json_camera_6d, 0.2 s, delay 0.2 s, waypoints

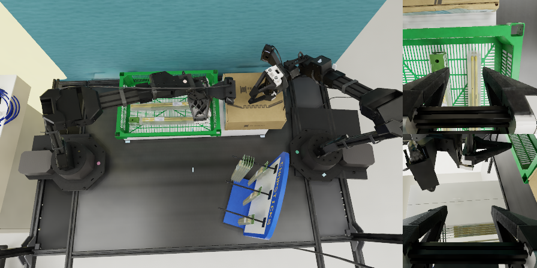R 161 -119 867, -85 52 -5, 11 27 96, 56. L 16 -87 948, 24 27 93, 1 96 -28, 41. Camera 1032, 0 -33 -95
{"right": {"position": [0.161, -0.119, 0.867], "rotation": [-0.516, -0.807, 0.287, 0.108, 0.271, 0.956], "gripper": 0.056}, "left": {"position": [0.016, -0.087, 0.948], "rotation": [0.972, -0.074, -0.224, 0.008, 0.959, -0.284], "gripper": 0.041}}

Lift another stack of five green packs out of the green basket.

{"right": {"position": [0.160, -0.119, 0.867], "rotation": [-0.518, -0.806, 0.287, 0.112, 0.269, 0.957], "gripper": 0.056}, "left": {"position": [-0.004, -0.117, 0.969], "rotation": [0.992, -0.050, -0.116, 0.013, 0.954, -0.300], "gripper": 0.042}}
